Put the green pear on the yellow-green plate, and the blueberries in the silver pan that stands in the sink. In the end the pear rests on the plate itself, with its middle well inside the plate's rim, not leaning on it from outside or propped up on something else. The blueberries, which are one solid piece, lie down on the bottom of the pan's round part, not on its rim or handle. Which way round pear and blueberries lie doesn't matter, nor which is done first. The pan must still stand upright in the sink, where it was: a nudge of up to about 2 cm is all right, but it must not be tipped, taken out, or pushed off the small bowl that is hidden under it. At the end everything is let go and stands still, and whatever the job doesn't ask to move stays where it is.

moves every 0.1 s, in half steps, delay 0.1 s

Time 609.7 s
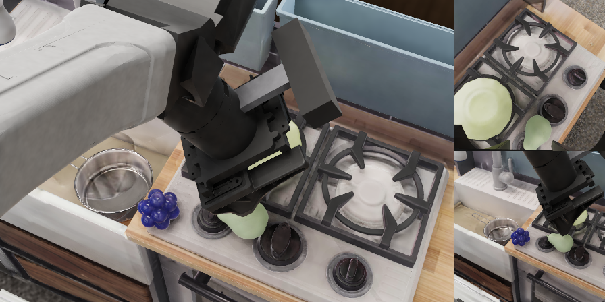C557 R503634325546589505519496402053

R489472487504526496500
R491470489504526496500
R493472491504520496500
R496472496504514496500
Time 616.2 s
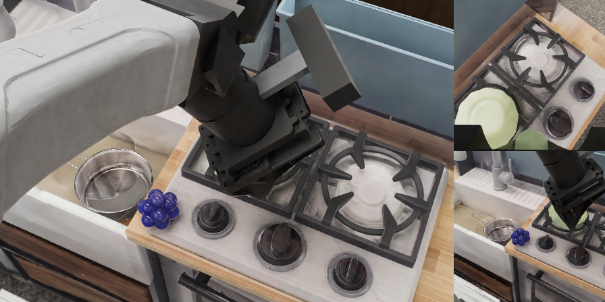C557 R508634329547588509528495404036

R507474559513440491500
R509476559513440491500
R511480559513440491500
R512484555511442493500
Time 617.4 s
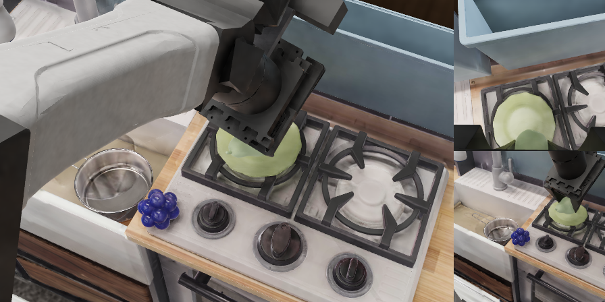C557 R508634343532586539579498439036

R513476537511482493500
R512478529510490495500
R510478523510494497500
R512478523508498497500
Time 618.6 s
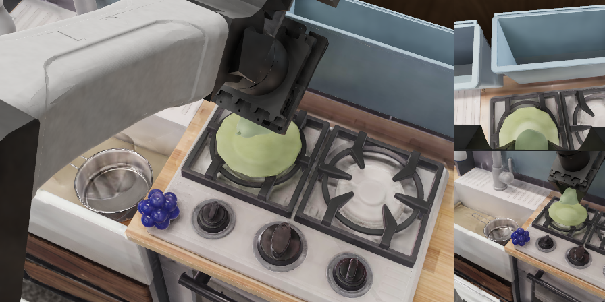C557 R510631348530584546585499447036

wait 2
R504514504
R505526510
R507536513
R505542508
R502534502
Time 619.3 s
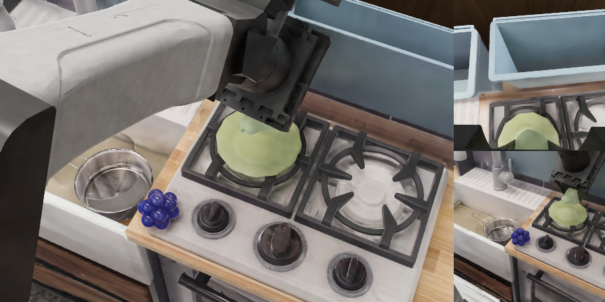C557 R511633350530583547585499447036

R498532498
R496534494
R495542490494502502500
R493548487492502503500
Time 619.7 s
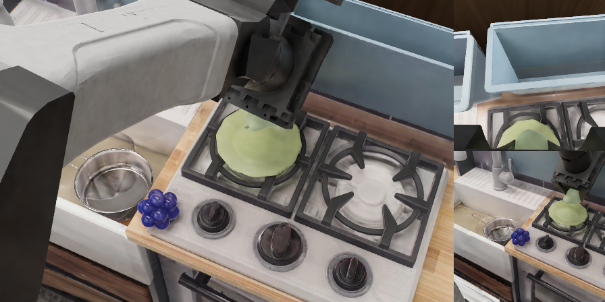C557 R512634352531581549585499447036

R491550485492502503500
R491544487494500504500
R491536485494500504500
R493528487494502504500
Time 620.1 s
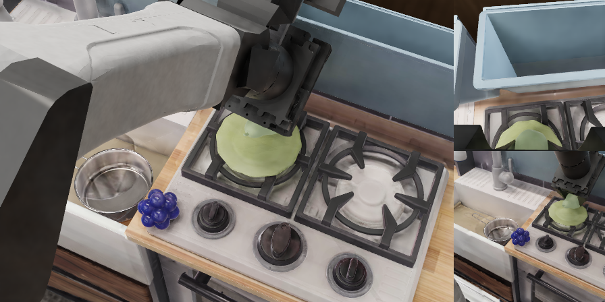C557 R512637352531582548585499447036

R493526487494502504500
R491526485494502504500
R491526485494502504500
R493524485494502504500
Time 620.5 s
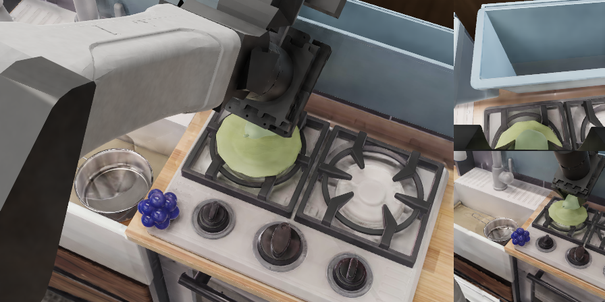C557 R512638352531582548585499447036

R495516490494500502500
R496508496
R496506496
R496506496
R498506494
R498506494
R498506494
R498506496
R498504496
R498504494
R498504494
R498504494
R498504496498502502526
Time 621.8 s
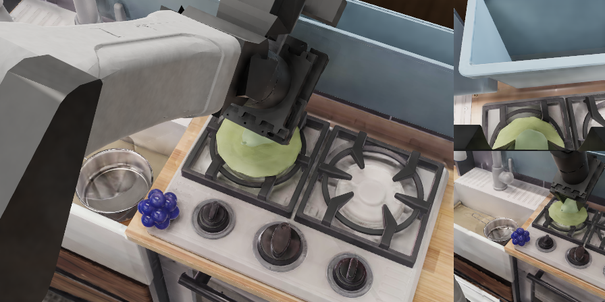C557 R512640351530583547585499447036

R498504496498502502526
R498502498498500502517
R500492504
R500492504
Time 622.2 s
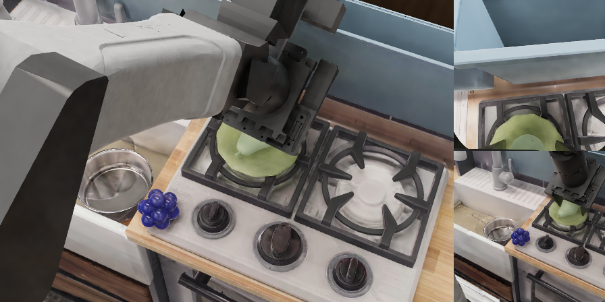C557 R512642349530584545585498447063

R500492504
R500492504
R500492506
R500492504
R500492504
R500492504
R500492504
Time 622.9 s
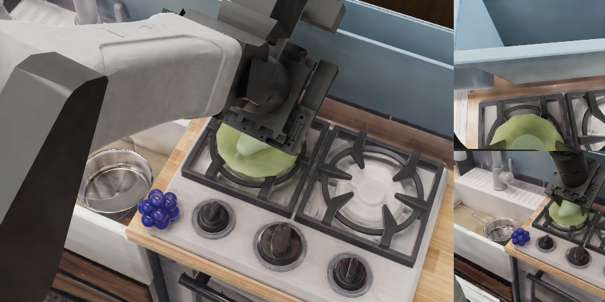C557 R512642349530584545585498447063

R502492504
R502492506
R502492506
R502492506
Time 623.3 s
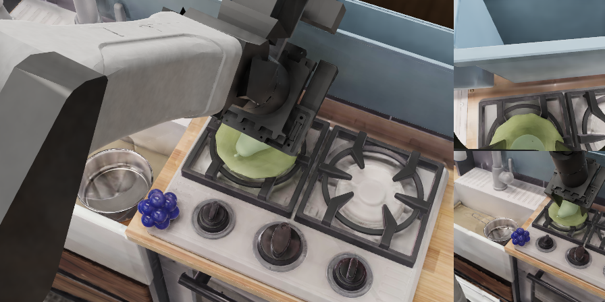C557 R511642349530585544585498447063

R504492506
R504492506
R504494506
R502494506
R504494504
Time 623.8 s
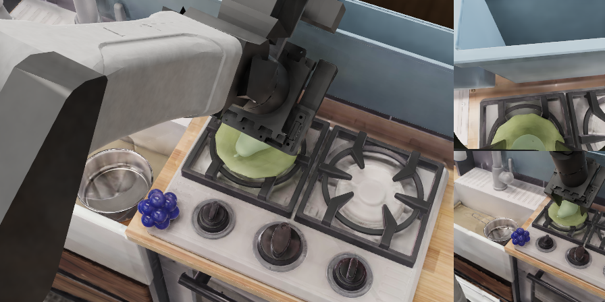C557 R511642349529585545585499447063

R504494504
R498462496
R493430487
R474422468500500500500
R456432452496498502500
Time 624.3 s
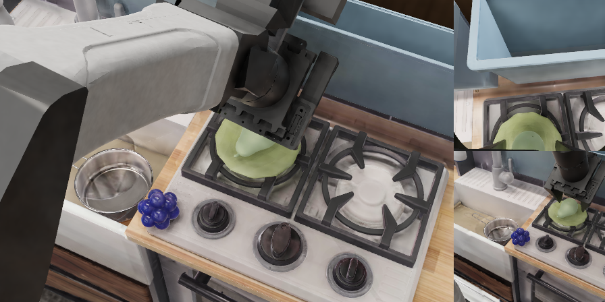C557 R511636349530583546585499447063

R443462439487496507500
R425500432477494510500
R418526425473492514500
R412538419471492514500
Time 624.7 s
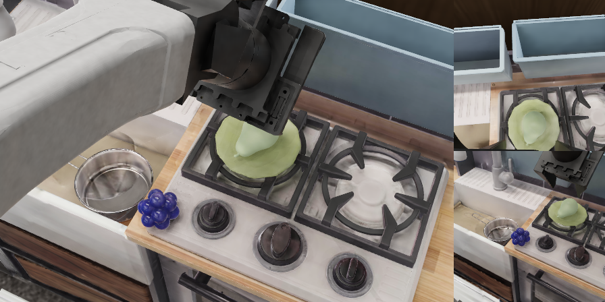C557 R504624344529583548586499450063

R436540429475496512500
R437538429475498510500
R441534433477498508500
R437534433477496508500
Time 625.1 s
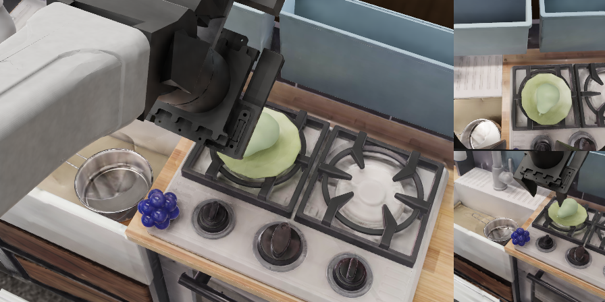C557 R494626336523587543588500453063

R443532437477498508500
R462530449481500507500
R468530453482500505500
R473528456484500503500
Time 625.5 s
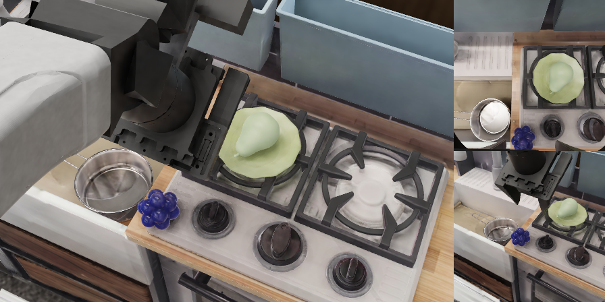C557 R486627331519590539590500456063

R473526458484500503500
R475526460486500503500
R479526464486502503500
R479526464486500503500
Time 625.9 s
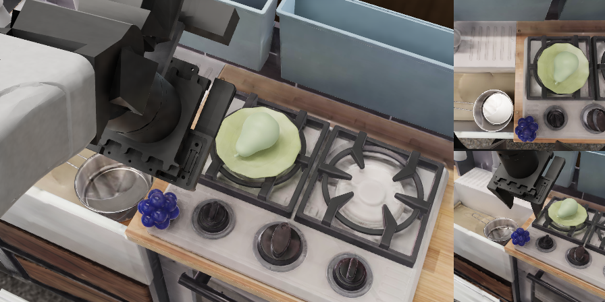C557 R483628328517591537590500457063

R481526466486500501500
R481524466486500501500
R486524469488502501500
R492522473488502501500
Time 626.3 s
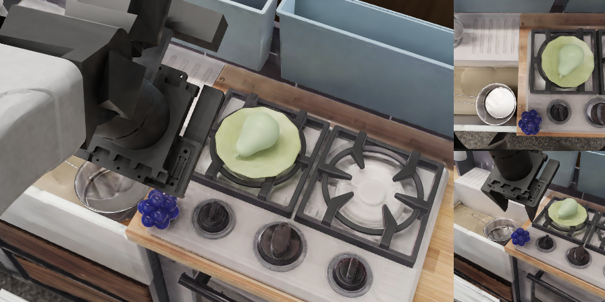C557 R480628326516592536591500458063

R496522476488502499500
R496522478490502499500
R496522478490502499500
R496522480490502499500
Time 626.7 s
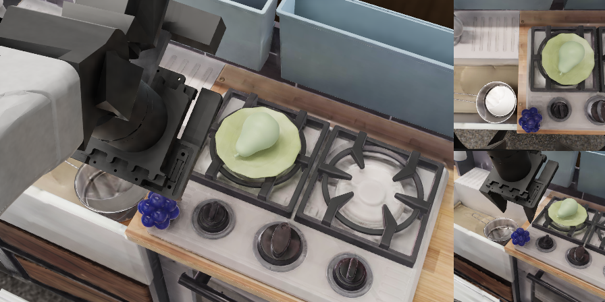C557 R480629325516592535590500457063

R497518484492500499500
R499510490
R500506494
R500504498
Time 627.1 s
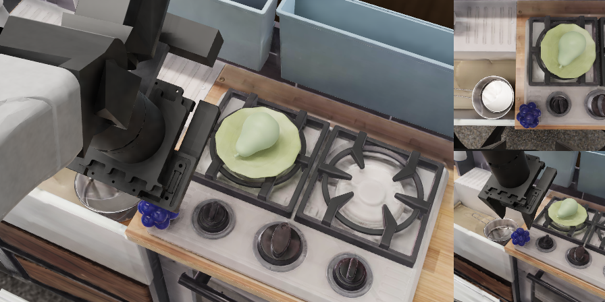C557 R480631323517593531590498457063

hold
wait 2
R500504504500510500500
R499508508500522500500
R497516512500536502500
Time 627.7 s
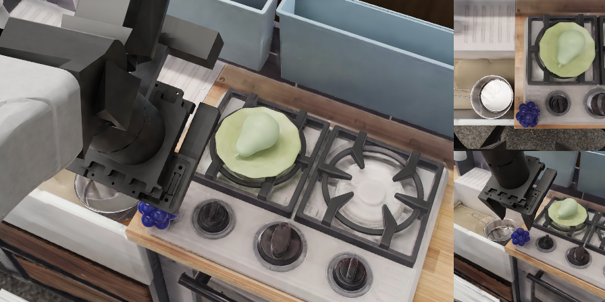C557 R480631323517594531590498456063

R499522516500546502500
R502526520500550500500
R504528522502548500500
R510538525504536498500
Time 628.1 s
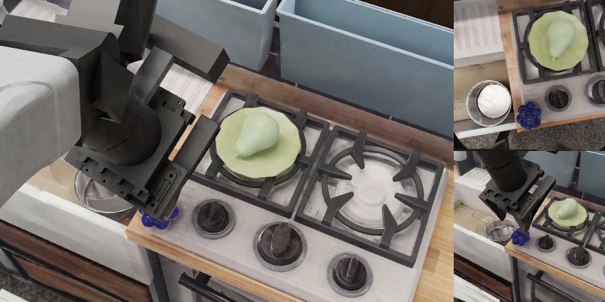C557 R479634323522594524580497440063

R512544525506524498500
R514546525506514498500
R512532525508508499500
R512522527510504499500
